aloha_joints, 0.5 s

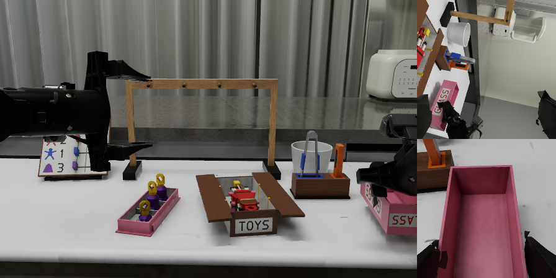R joints -16 94 -29 -24 -24 15, 363 -360 73, 78 -6 -62, -7 -100 1, 65. L joints -39 77 -22 3 -43 -101, 279 54 220, 75 -65 -13, 19 2 98, 87. Camera -271 -71 323, 97 5 -25, 5 -100 0
[-0.679, 1.344, -0.379, 0.045, -0.750, -1.756, 0.88, -0.272, 1.648, -0.501, -0.410, -0.414, 0.264, 0.65]

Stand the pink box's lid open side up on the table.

[-0.679, 1.344, -0.379, 0.045, -0.750, -1.756, 0.88, -0.280, 1.740, -0.491, -0.326, -0.487, 0.194, 0.61]
